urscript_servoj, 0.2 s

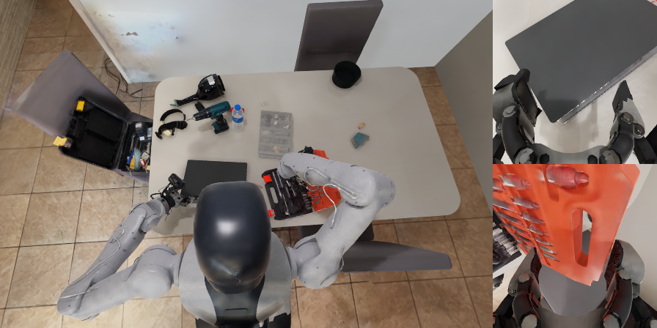R joints 57 -65 -72 -117 25 56 66, 336 -393 186, -1 -69 -73, 12 -72 68, 83. L joints 129 -27 -108 -134 34 -13 -28, 319 218 131, 55 -57 -61, -68 -73 7, 91. Camera 55 -39 1241, 32 -1 -95, -5 -100 -1
servoj([1.0008, -1.1261, -1.2537, -2.0452, 0.4340, 0.9714, 1.1436]) # right
rq_move(80) # right
servoj([2.2460, -0.4789, -1.8807, -2.3367, 0.5921, -0.2230, -0.4831]) # left
rq_move(63) # left

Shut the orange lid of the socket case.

servoj([1.0072, -1.1617, -1.1899, -2.0603, 0.4672, 0.9869, 1.1771]) # right
rq_move(104) # right
servoj([2.2012, -0.4642, -1.8478, -2.3258, 0.5316, -0.1944, -0.4964]) # left
rq_move(74) # left
